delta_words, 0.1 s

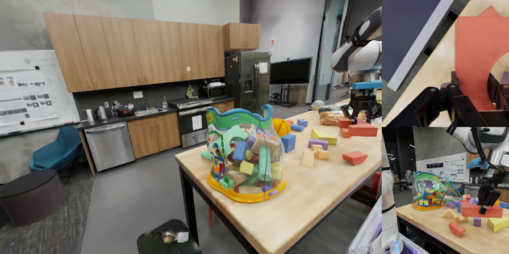R 713 265 631, -12 95 -29, -90 2 44, 37. Camera 400, -3 30 95, 100 10 0

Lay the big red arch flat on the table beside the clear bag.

R left 43 up 3 near 25 tipaway 2 ccw 9 tipleft 1 close 36
